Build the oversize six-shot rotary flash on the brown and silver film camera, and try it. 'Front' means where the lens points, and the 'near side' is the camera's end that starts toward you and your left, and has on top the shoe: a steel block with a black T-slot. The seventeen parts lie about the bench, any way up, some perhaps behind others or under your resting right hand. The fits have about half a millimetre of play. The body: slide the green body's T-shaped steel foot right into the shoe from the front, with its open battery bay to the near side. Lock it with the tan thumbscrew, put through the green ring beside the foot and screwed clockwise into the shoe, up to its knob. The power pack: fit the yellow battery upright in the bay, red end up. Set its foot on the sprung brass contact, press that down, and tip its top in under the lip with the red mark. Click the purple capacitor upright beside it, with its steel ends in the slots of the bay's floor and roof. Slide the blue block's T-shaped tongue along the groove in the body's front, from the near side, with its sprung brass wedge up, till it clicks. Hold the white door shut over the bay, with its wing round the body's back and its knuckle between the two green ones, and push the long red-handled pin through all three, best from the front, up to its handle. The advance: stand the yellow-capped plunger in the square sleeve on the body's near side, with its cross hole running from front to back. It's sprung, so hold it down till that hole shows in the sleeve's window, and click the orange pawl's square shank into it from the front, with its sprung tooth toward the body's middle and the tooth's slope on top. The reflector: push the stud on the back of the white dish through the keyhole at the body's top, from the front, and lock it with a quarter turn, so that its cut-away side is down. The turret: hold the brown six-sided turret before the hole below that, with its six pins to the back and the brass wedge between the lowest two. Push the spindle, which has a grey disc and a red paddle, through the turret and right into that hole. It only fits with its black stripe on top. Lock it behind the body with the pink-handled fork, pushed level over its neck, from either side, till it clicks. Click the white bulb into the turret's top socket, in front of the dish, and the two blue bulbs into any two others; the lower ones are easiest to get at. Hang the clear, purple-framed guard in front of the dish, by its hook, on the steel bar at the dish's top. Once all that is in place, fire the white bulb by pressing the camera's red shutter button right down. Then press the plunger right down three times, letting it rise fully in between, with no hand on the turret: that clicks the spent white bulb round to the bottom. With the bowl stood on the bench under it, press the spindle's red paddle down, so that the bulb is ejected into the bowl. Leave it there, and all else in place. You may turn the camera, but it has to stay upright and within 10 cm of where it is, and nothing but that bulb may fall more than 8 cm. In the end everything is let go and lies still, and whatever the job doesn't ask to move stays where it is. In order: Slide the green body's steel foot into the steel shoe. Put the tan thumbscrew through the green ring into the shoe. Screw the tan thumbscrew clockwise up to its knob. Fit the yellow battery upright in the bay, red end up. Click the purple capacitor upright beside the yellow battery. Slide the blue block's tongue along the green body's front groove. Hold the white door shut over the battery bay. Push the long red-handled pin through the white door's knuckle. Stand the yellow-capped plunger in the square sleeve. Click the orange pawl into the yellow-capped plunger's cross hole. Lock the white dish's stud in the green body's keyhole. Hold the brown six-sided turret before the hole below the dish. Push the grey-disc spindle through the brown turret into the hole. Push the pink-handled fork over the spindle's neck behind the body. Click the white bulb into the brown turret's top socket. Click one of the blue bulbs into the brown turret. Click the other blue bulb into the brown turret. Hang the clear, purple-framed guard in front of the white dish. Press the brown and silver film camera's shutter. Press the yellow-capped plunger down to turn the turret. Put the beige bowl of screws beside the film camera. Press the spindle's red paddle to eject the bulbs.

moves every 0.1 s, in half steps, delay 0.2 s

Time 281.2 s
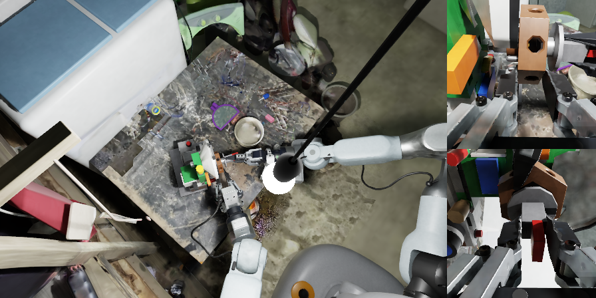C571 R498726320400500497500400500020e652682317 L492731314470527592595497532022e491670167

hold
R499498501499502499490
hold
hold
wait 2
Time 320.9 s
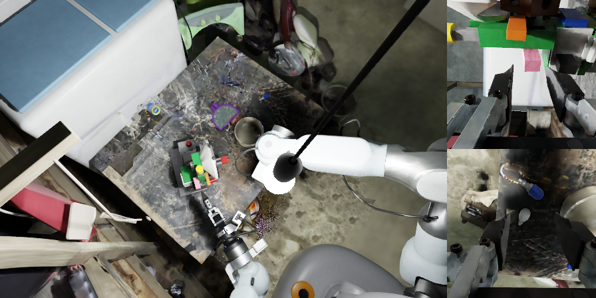C571 R540744330514596524415500553042e605628286 L478727292447500585502600501031e497658172

R521542539500516500500
R530552544500520497500
R521534528500514497500
R513526524500510500500
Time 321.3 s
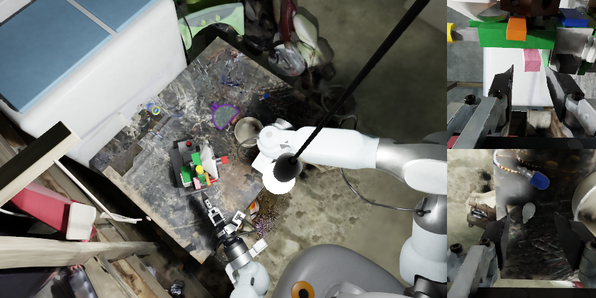C571 R545753337518596522422500562042e603633291 L478727292447500585502600501031e497658172

R513524524500510500500
R516526524500510500500e487510505
R510522518500508500500e486506500
R510516515500506500500
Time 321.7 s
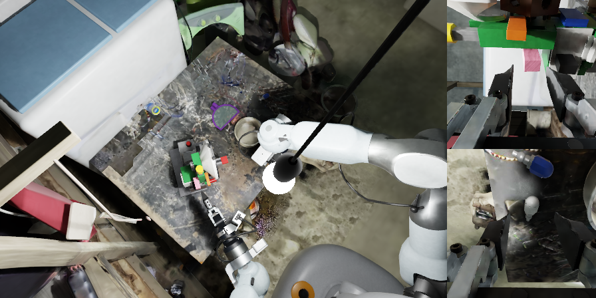C571 R547757341519596521426500567042e602635293 L478727292447500585502600501031e497658172

R509514511500506500500
R509514511
R506514511499504499500
R507514510499506499500
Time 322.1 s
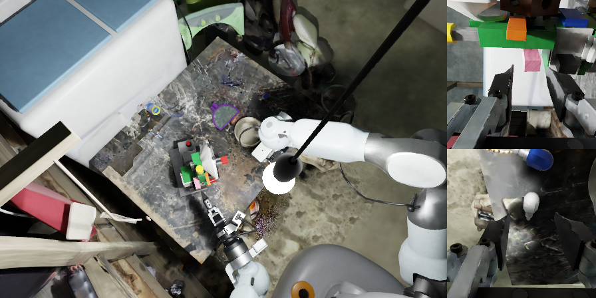C571 R548759344519596521428499570042e601636294 L478727292447500585502600501031e497658172

R507512510e489504498
R506508505e491500495
R504502504
R500502500
